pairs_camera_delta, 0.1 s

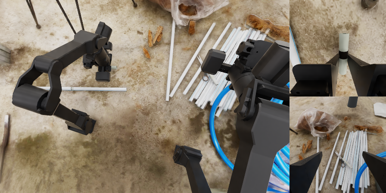R 267 -116 432, 23 -63 74, 96 28 -6, 86. L -182 -147 719, 1 17 99, 2 -99 17, 14. Camera 707, -1 -17 -99

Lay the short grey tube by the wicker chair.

L: position x=-2 y=+1 z=+9 rotation rx=-0.1 ry=+0.0 rz=+0.2 grip=-14
